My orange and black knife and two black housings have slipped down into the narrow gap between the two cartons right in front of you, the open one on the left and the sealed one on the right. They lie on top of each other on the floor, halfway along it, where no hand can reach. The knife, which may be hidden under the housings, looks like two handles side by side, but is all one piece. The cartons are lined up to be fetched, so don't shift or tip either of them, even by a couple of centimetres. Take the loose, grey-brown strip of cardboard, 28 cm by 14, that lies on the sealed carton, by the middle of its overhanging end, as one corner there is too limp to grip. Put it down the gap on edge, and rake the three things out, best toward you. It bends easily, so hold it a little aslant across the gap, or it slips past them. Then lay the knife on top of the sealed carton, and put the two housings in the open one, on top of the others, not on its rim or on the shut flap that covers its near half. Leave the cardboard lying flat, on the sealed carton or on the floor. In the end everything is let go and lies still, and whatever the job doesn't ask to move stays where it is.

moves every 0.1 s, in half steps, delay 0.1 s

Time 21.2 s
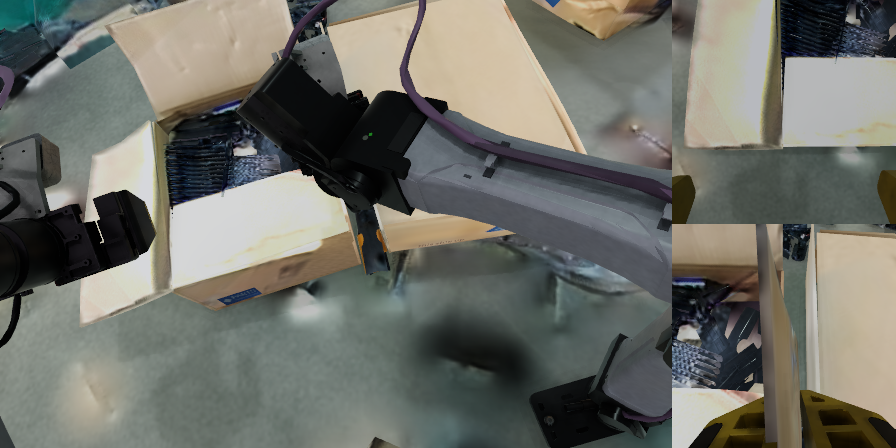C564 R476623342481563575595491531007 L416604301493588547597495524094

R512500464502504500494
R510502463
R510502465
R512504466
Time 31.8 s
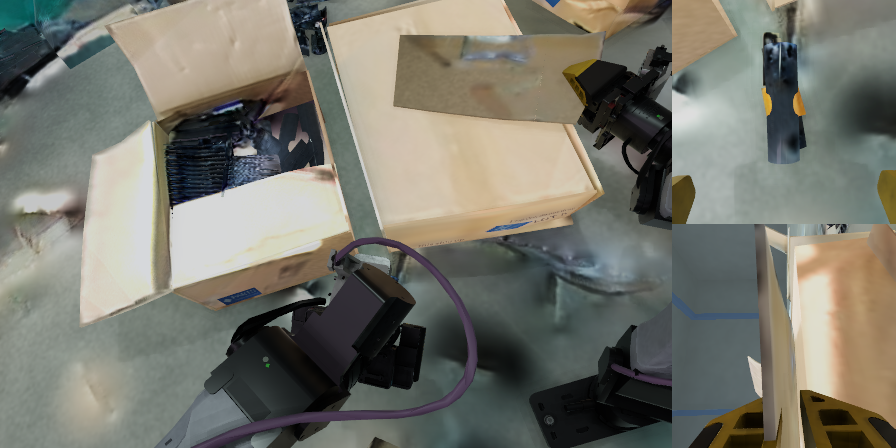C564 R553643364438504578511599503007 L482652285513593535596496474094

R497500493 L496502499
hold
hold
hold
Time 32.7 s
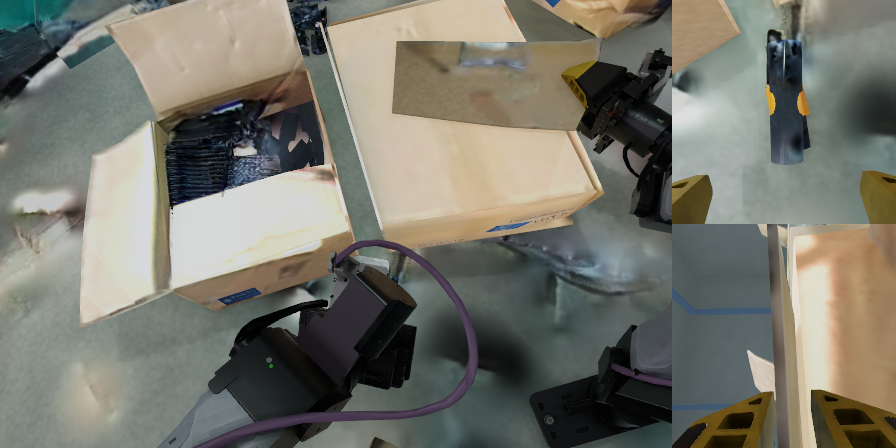C564 R552643363436504577511599504032 L481655285512593535597497475066

L512580527503496497495
L515558532508498493500
R521500497 L517552536508498492500
R541498491498500500500 L520550541510498492500
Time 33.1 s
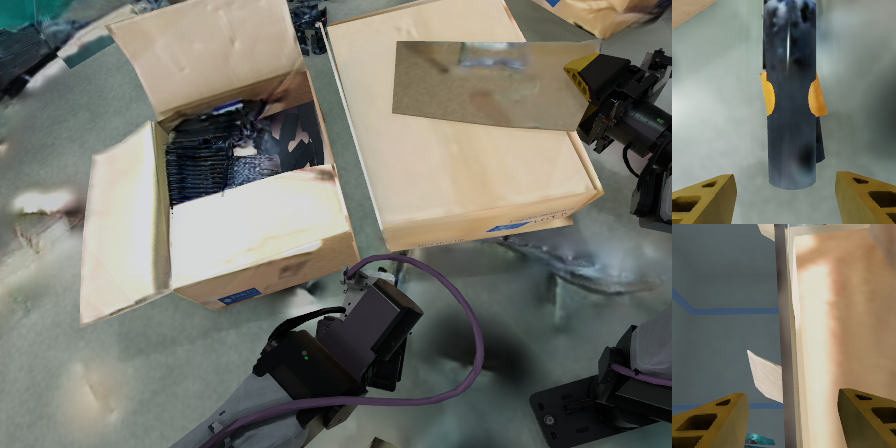C564 R552643363437504577511599504046 L480668286508594532597500476051

R558498486 L517536534508500492500
R554498485497496497500 L513516525508502493500
R544496487497492497500 L514494521508502492500
R533492491499492496500 L511490517506502493500
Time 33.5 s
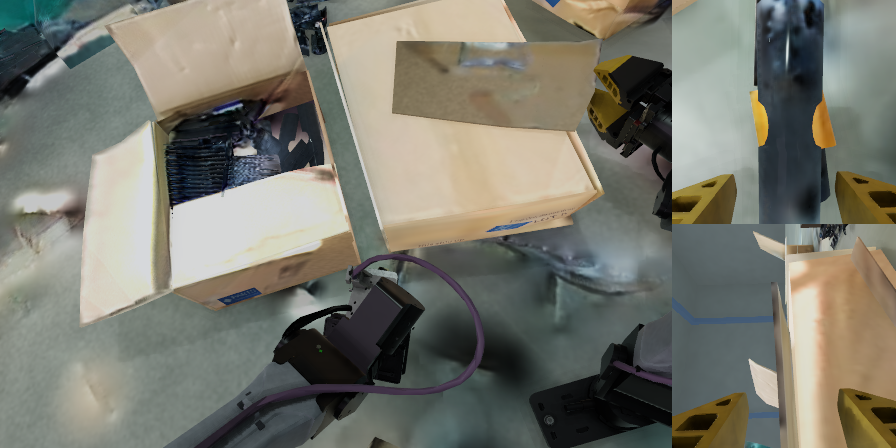C564 R562644361440505580510599501046 L481675289509594534597499477051

R518490494501492496500 L506494510
R511488494501492496500 L505494507
R511486496501492496500 L505496505
R517486498503494497500 L503496503
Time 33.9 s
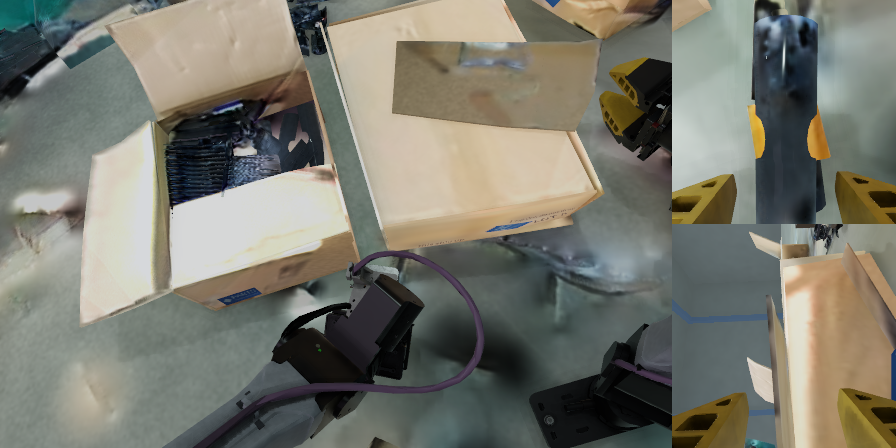C564 R566644360439507579511599500046 L482674290511593536597498477051

R519486498 L503496503
R517488498 L504496501
R517490498 L504496501
R515490499500496498500 L504496501
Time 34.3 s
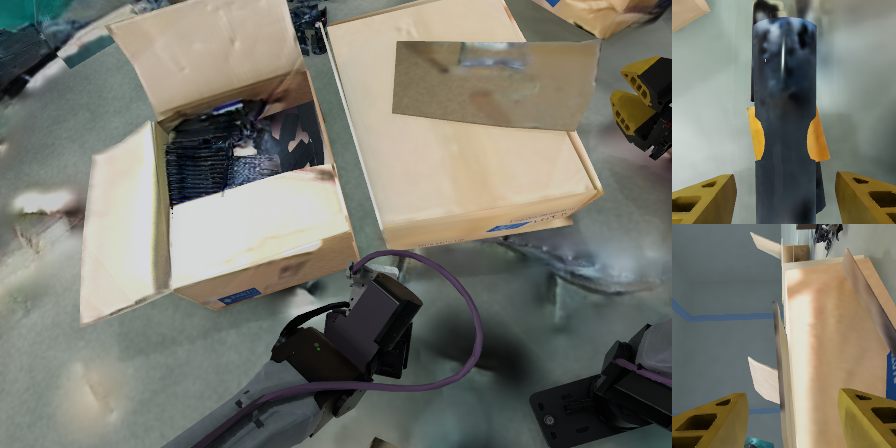C564 R569644359438506578511599501046 L482674290511593535597497476051

R510492500 L502496500
R504492501 L502496502
R502490502 L502496502
R502488502 L502496502
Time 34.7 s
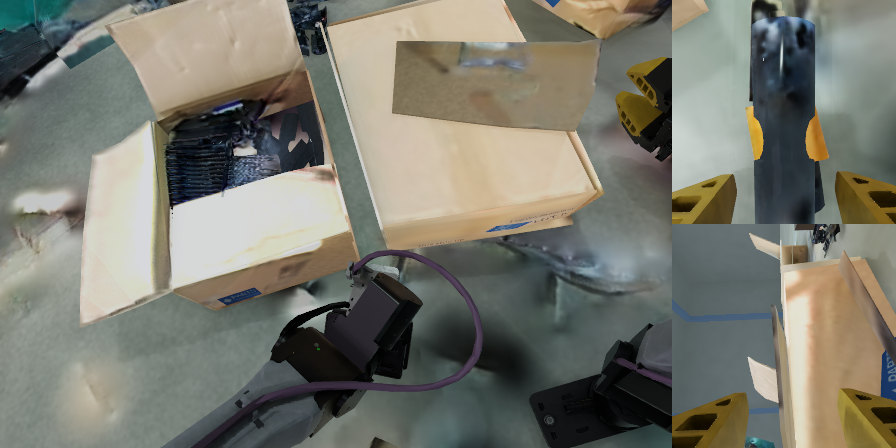C564 R570644359438507578511599500046 L482674290512593535597497476051

R502488502 L502496502
R502486502 L502496502
R502488502
R502490500
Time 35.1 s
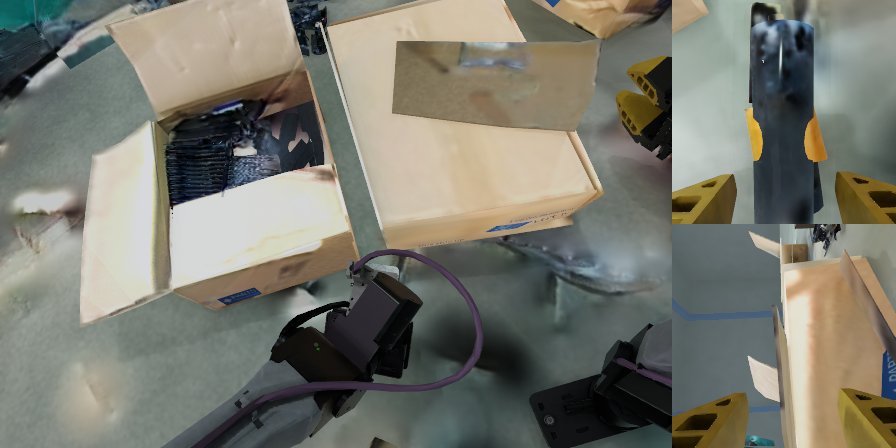C564 R570643359437507578512599500046 L482674290512593536597497476051

R500496500
hold
hold
hold
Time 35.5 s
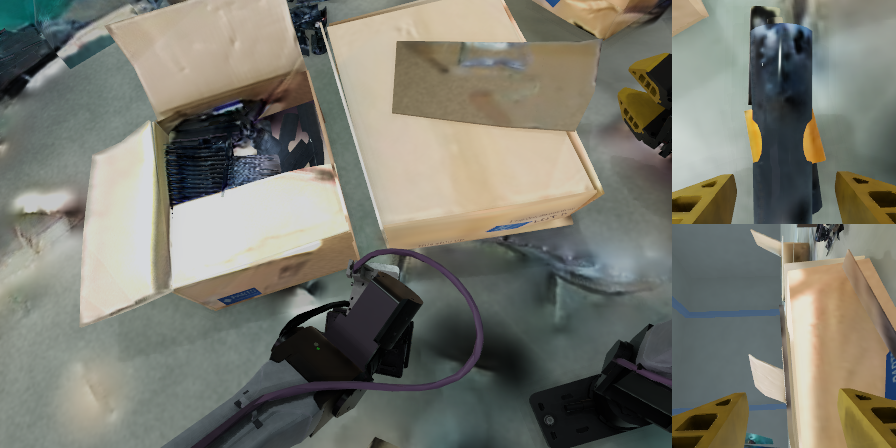C564 R570643359437507577512599501046 L483674290512593536597497476051

L498506498
L497512495
L497510495
L497510495
L495512495
L495512495
L495512495
L495512493
L495508495
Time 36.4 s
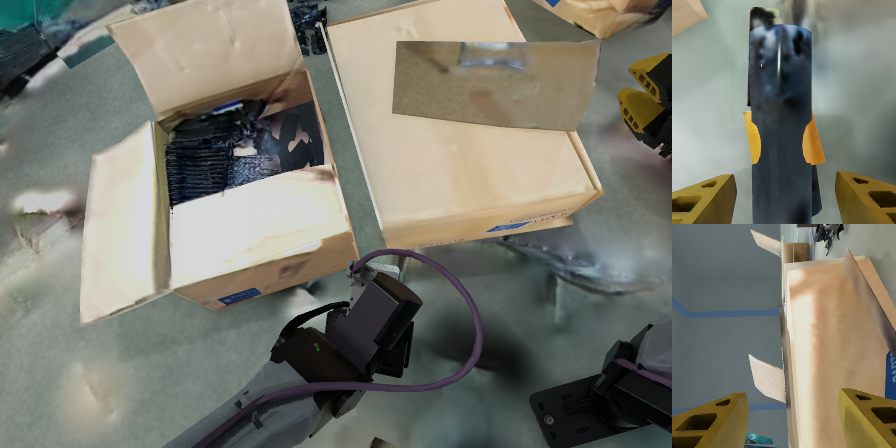C564 R570643359437507577512599501046 L482674290512592536597497476051

L497504497
hold
hold
L500502500500500500460
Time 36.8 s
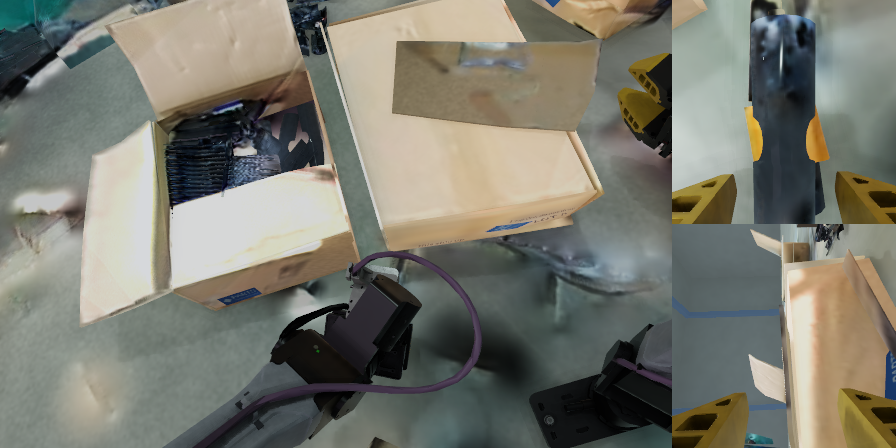C564 R570643359437507577512599501046 L482675290512593536597497476051

L500502498500500502460
L500500500500500500468
L500500500500500502470
L498500500500500502470
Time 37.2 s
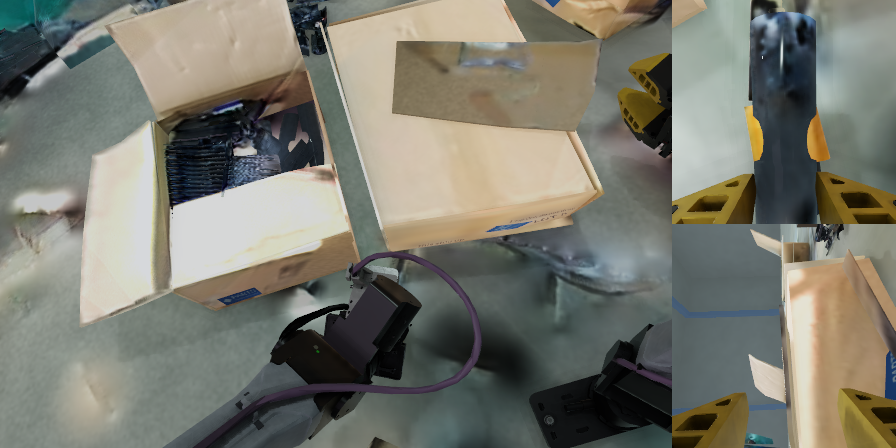C564 R570643359437507577512599501046 L482675290512593536597497476031

L500500500500500500470
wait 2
L499474496
L500446492
L500404492
L503370495
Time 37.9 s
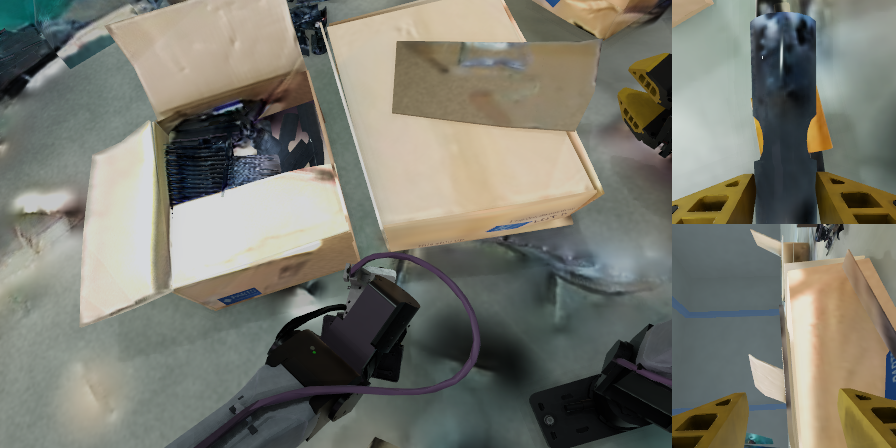C564 R570643359437507577512599501046 L482670289512593536597497476031

L500356492
L489358483497498505490
L475376490492496508490
L469392501492494510490
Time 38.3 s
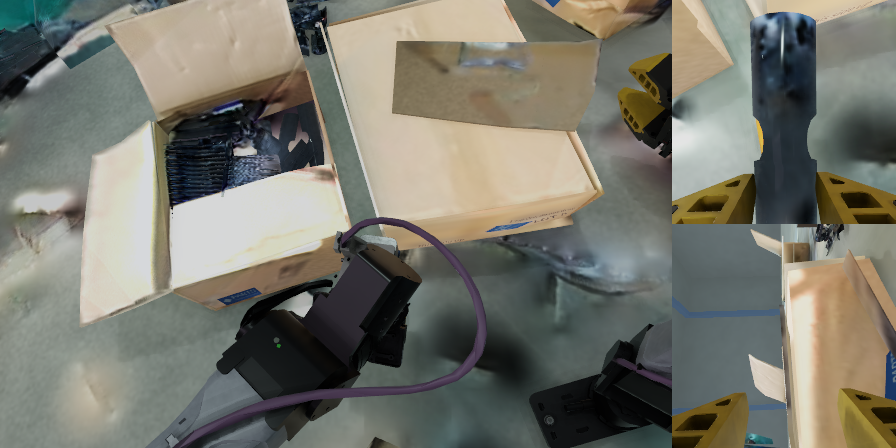C564 R570642359437507577512599501046 L485648291516591539597494475031

L459428526492488510490
L453458547490486510490
L459482548490488510490
L465490556493492505490
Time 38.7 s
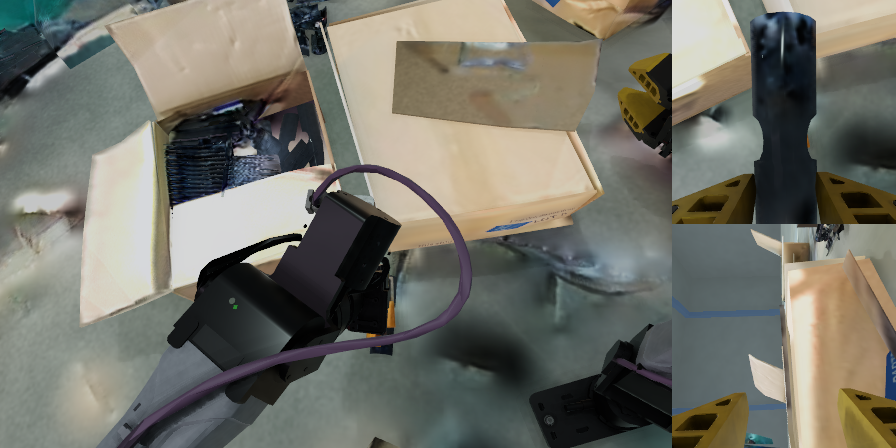C564 R570642359437507577512599501046 L479635297510592539599496484031

L474492564496492501490
L471494577498490498490
L484492562
L485490566503496497490
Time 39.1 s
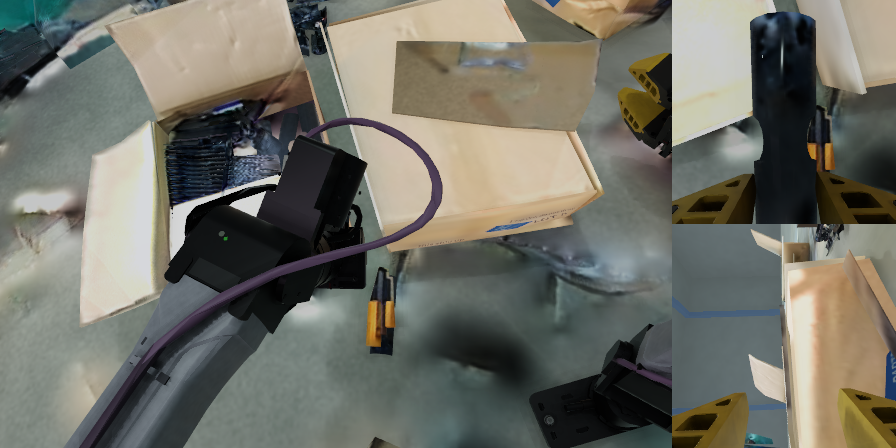C564 R570642359437507577512599501046 L473636307504593535600499492031

L486486575505494495490
L478486591505490495490
L484490574505492495490
L484490572505492497490
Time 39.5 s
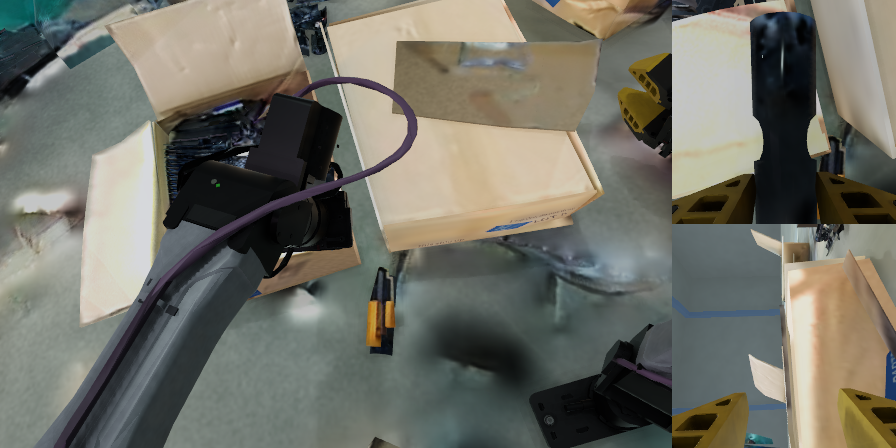C564 R570642359437507577512599501046 L468637317502594535600499498031

L481488576505492497490
L474488590507488497490
L478492571505490497490
L481494569505490497490
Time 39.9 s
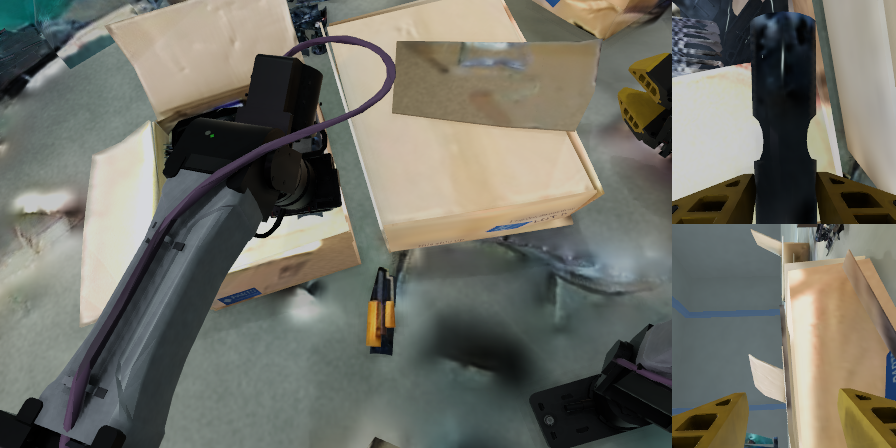C564 R570642359437507577512599501046 L464637329500593536600499505031

L479492575505490497490
L472490590505486497490
L475496568503488497490
L474502564500488498490
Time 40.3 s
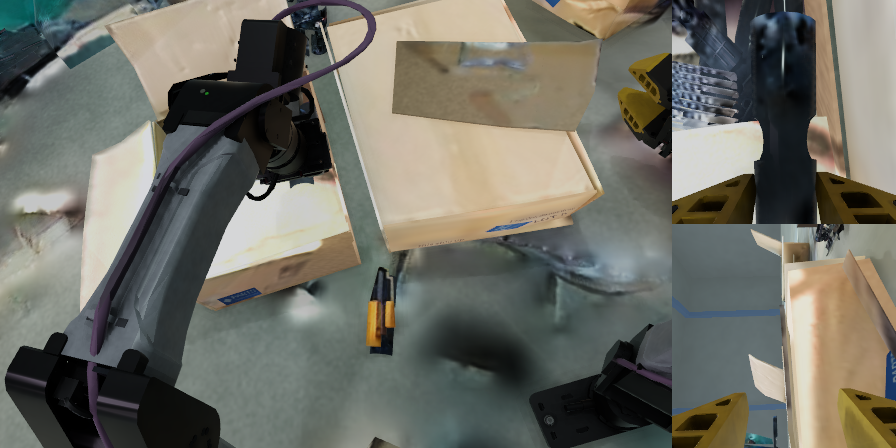C564 R570642359437507577512599501046 L460637342497593538599498512031

L474506564498488498490
L471508577500486498490
L471528567498486498490
L475540550498488498490
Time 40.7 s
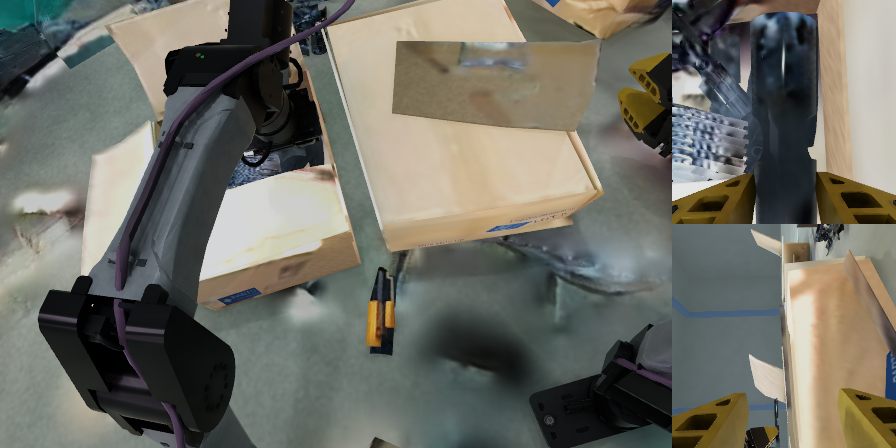C564 R570642359437507577512599501046 L456638351496592538598497517031

L480540536498490498490
L486528536502492498490
L491522533504494499490
L494520529506496499490
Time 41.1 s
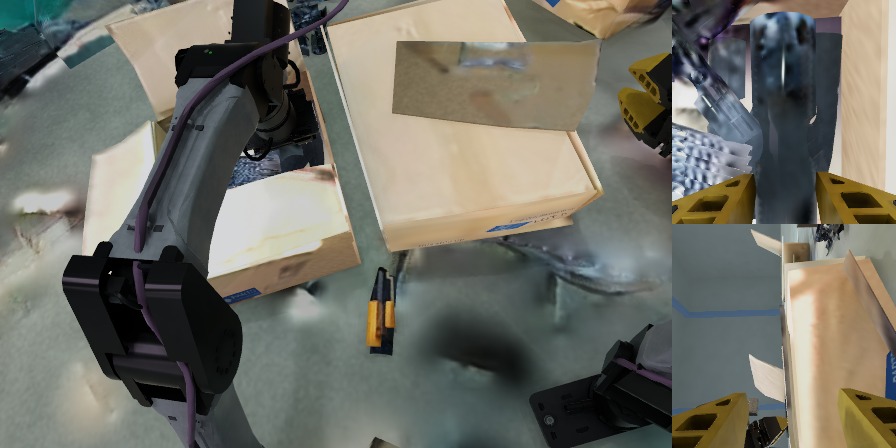C564 R570642359437507577512599501046 L454645355494594534598498521031

L492518525506496499490
L492520519506496499490
L491528514
L490530510
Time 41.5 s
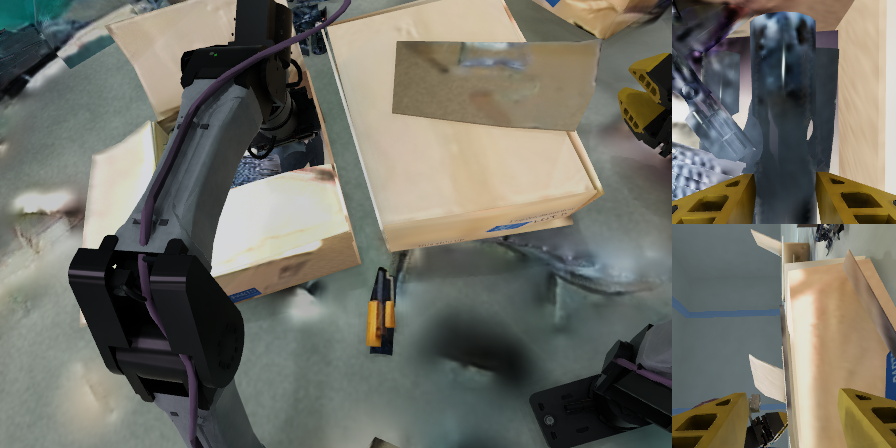C564 R570642359437507577512599501046 L454648357495593536598498521031

L491524512
L491524512
L492520510
L490516510
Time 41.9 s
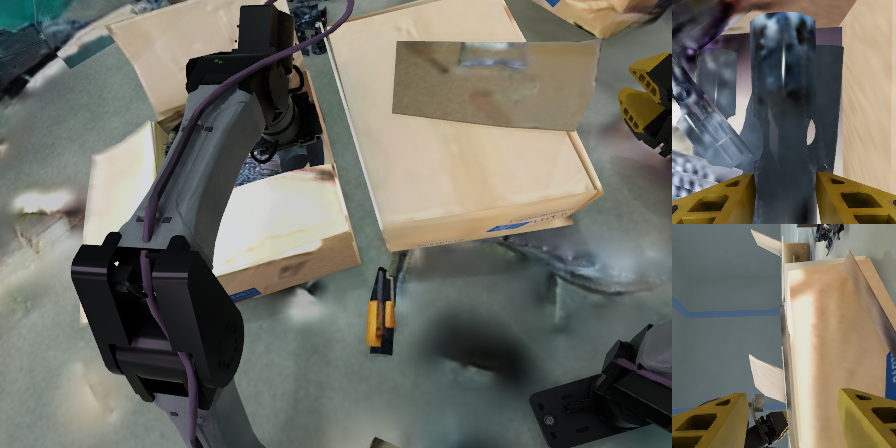C564 R570642359437507577512599501046 L454649358495593537598497521031

L490516508
L490516506
L490516506
L491516504
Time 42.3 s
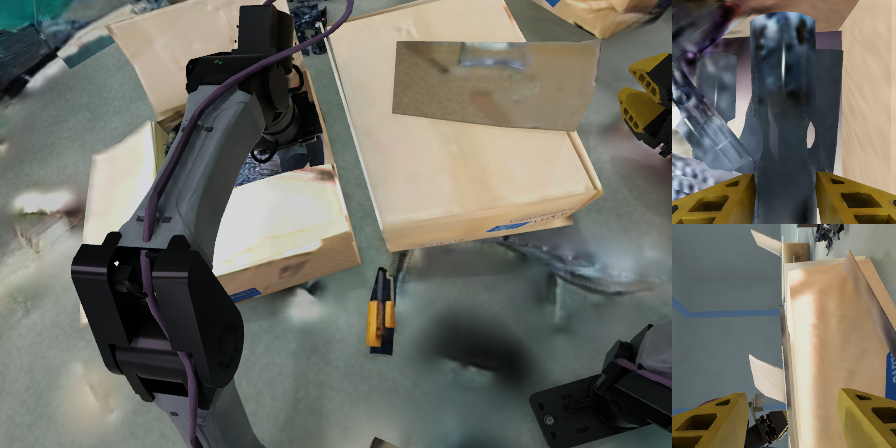C564 R570642359437507577512599501046 L454649358495592538598497521031

L493514505
L495510503
L498502502
hold
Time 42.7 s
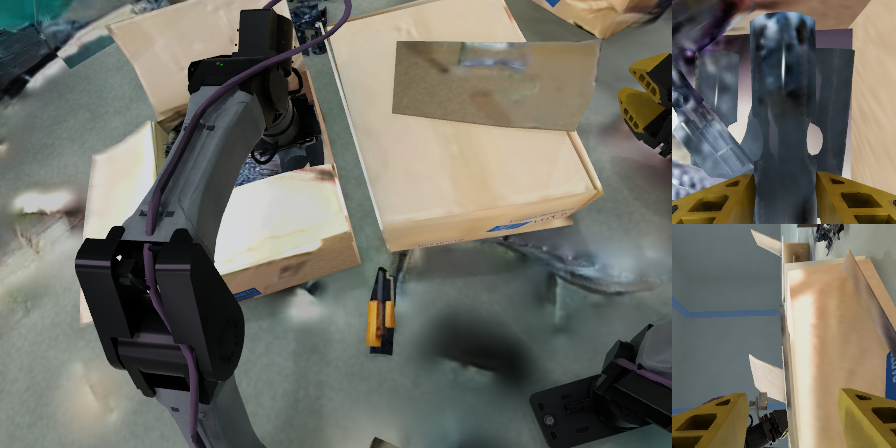C564 R570642359437507577512599501046 L453652359494593537597497522031

hold
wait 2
L500498498500500500514
L500498498500500500513
L500498500500500500512
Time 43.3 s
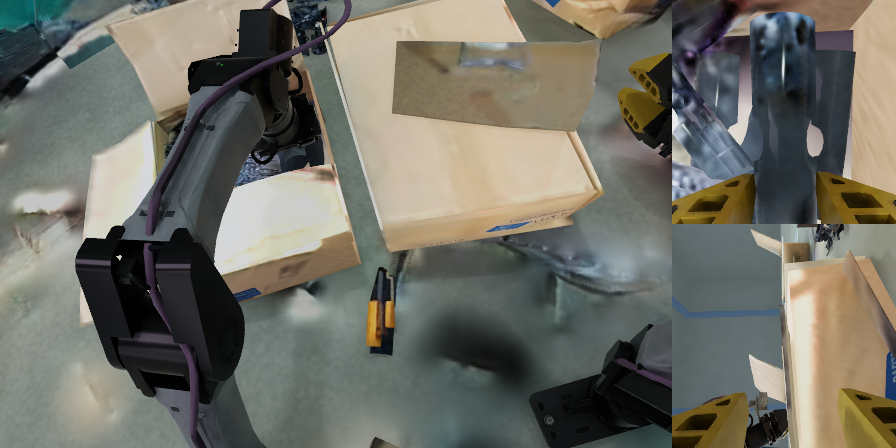C564 R570642359437507577512599501046 L453652359494593537597497523036

hold
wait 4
L505474489
L507450477
L517428452500502500500
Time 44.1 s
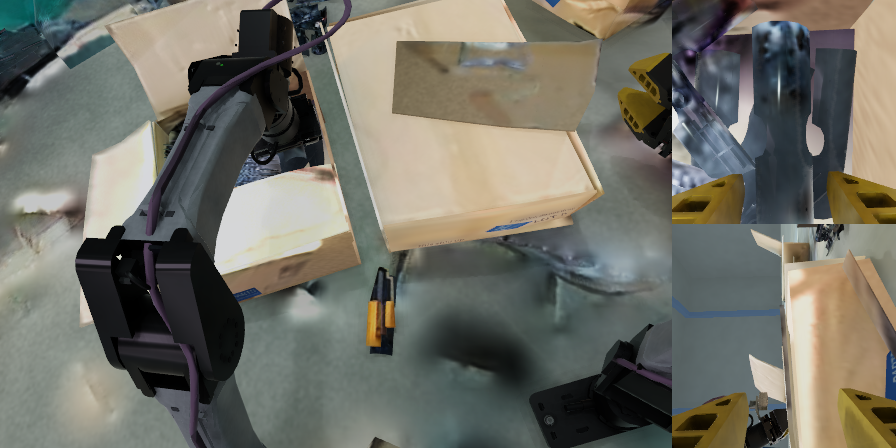C564 R570642359437507577512599501046 L452652358494593536597498523042

L527402434506506499500
L533404417511508498500
L543428405511512498500
L543462407506512499500
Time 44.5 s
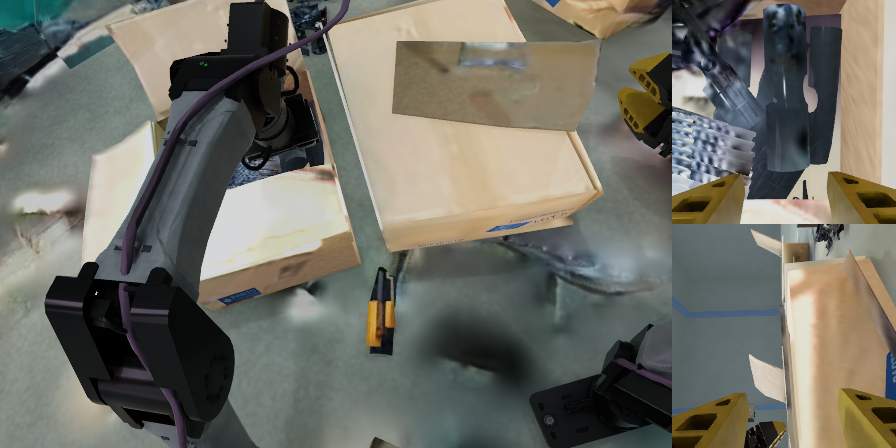C564 R570642359437507577512599501046 L455641350495592538598497521042

L541486415504512501500
L542492423508512502500
L544488424510514500500
L534480448513510499500
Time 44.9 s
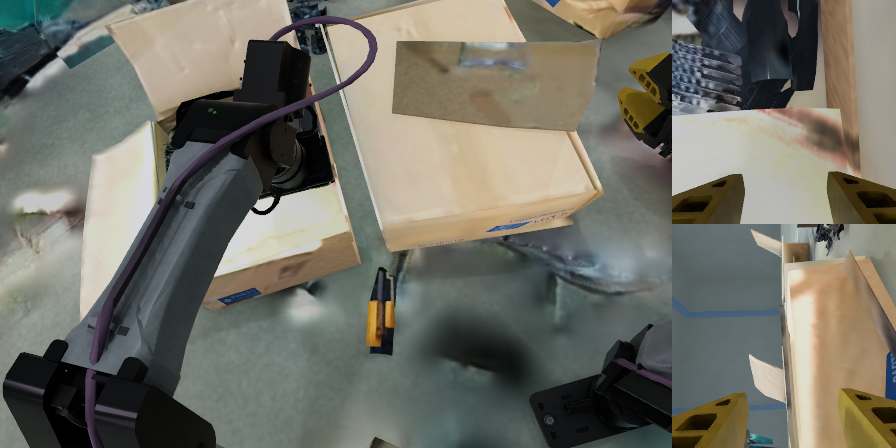C564 R570642359437507577512599501046 L461641334496593537599498515042

L534478450515510497500
L533484444515510497500
L539490425513512499500
L533484444511510498500
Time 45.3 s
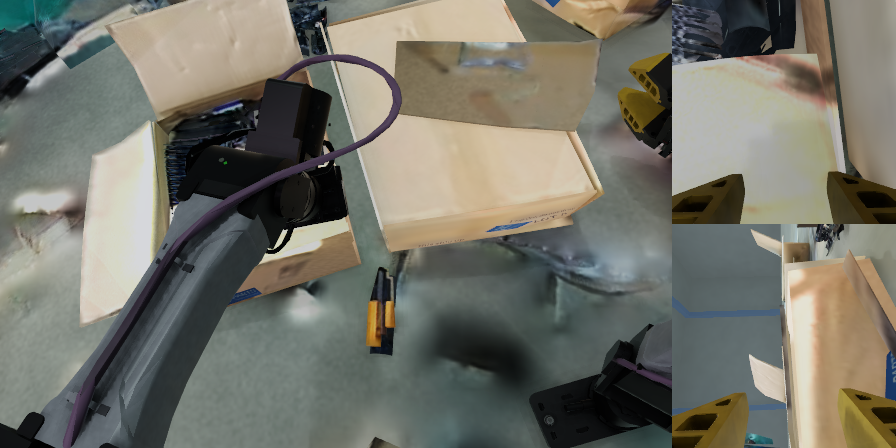C564 R570642359437507577512599501046 L466640324498591541600498509042

L532482448513508499500
L531490441511508498500
L535496424510510500500
L529492441509508498500
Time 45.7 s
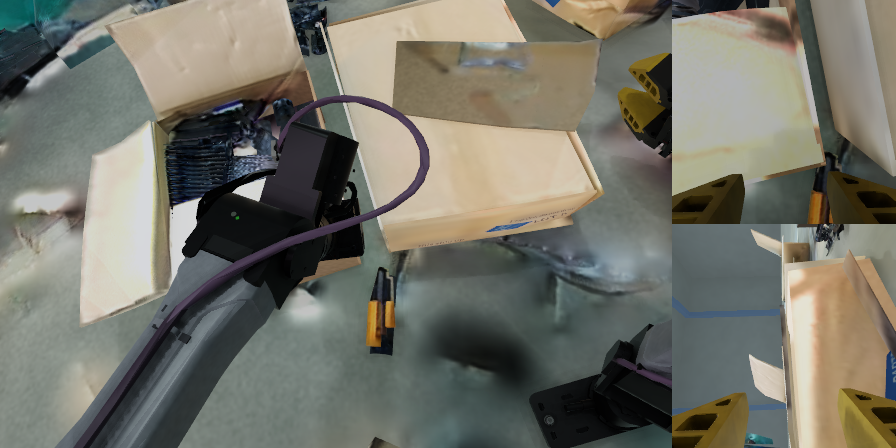C564 R570642359437507577512599501046 L472640312502590545600498501042

L527490442511508498500
L526496436508506500500
L530500421508510502500
L524496440506506499500
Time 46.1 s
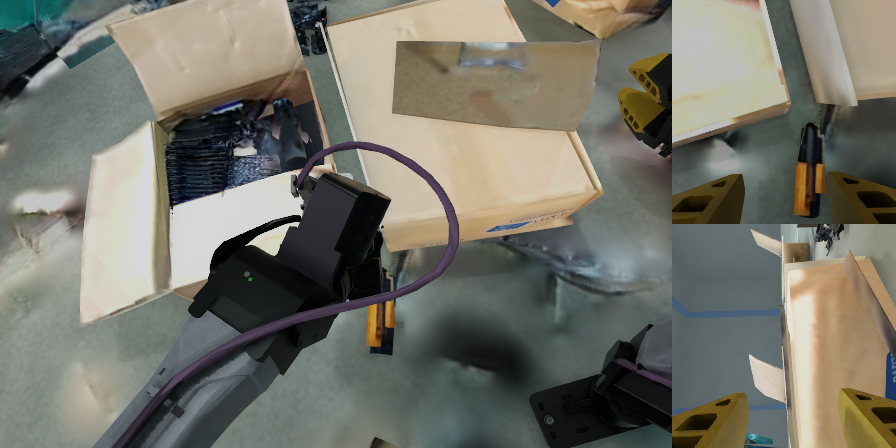C564 R570642359437507577512599501046 L477639304505588548600497496042

L514510444506504501500
L513530441506502501500
L513534443503504503500
L513540462
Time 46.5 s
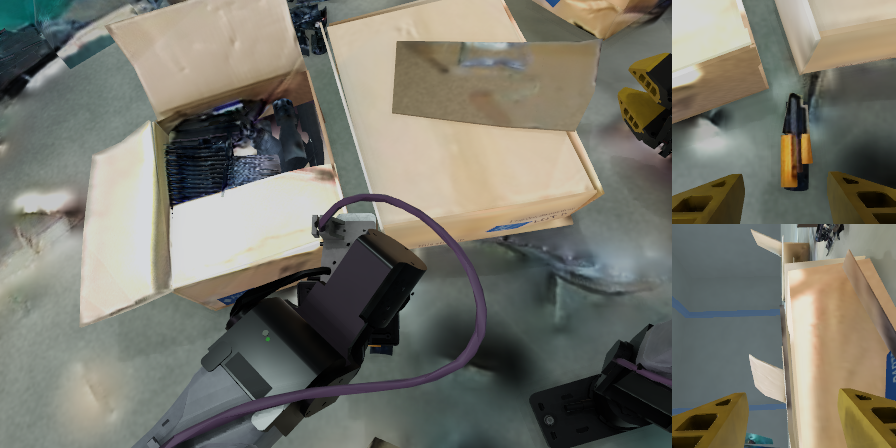C564 R570642359437507577512599501046 L482643292507587548599499489042

L507540485507498497500
L504548491507498497500
L508538493507500495500
L510524500510500494500
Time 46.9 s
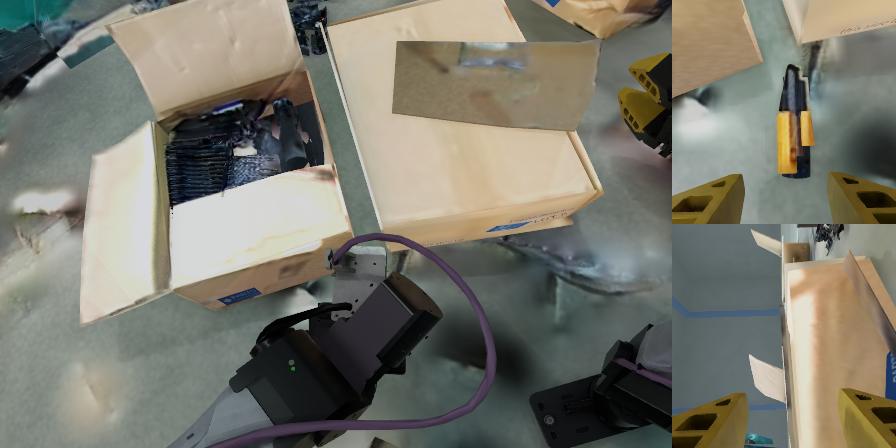C564 R570642359437507577512599501046 L481651289505588548599500490042

L511516505510500494500
L509514504508500493500
L507512504507502495500
L506512501505502497500
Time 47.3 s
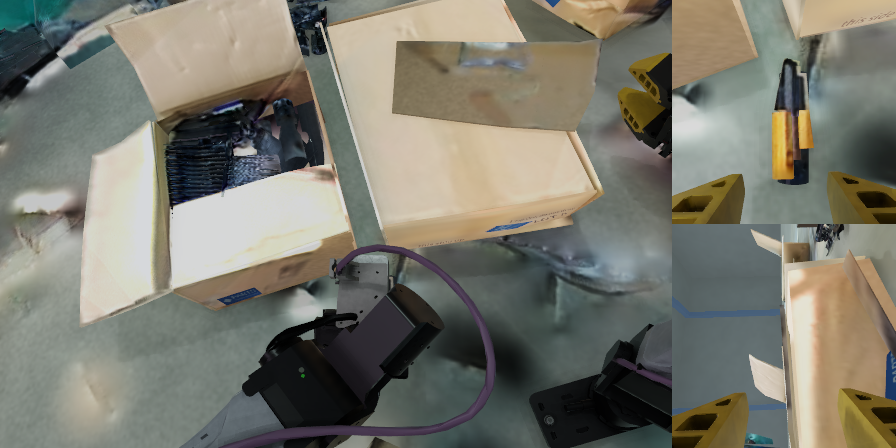C564 R570642359437507577512599501046 L482655289506587550600499490042

L506512501
L506512501
L504512501
L504510499
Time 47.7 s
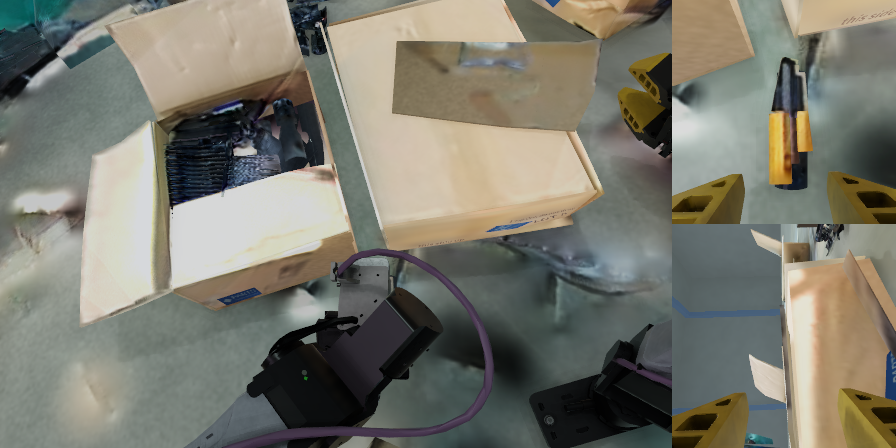C564 R570642359437507577512599501046 L482658289507586551600498490042

L504506499
L504502499
hold
hold
